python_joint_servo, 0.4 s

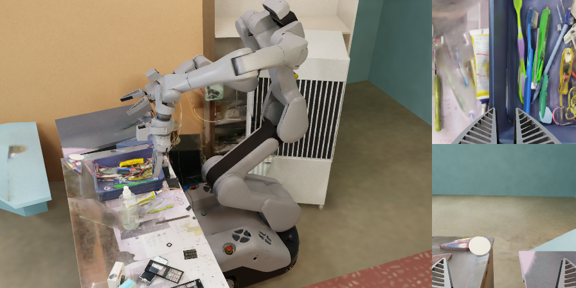R joints -82 0 0 -139 0 -59 0, 464 -230 181, 93 0 -37, 0 -100 1, 119. L joints -37 32 129 -81 -156 39 46, 453 185 94, 22 6 -97, -7 -99 -8, 19. Base. Camera 796 1662 1254, -31 -76 -56, -93 38 0
right.servo_j([-1.433, -0.004, -0.001, -2.434, -0.001, -1.026, -0.003])
right.gripper.move(0.119)
left.servo_j([-0.646, 0.562, 2.246, -1.422, -2.722, 0.687, 0.801])
left.gripper.move(0.019)
base.move(0.000, 0.000, 0.000)

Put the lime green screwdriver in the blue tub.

left.servo_j([-0.689, 0.833, 2.310, -1.530, -2.508, 0.671, 0.636])
left.gripper.move(0.020)
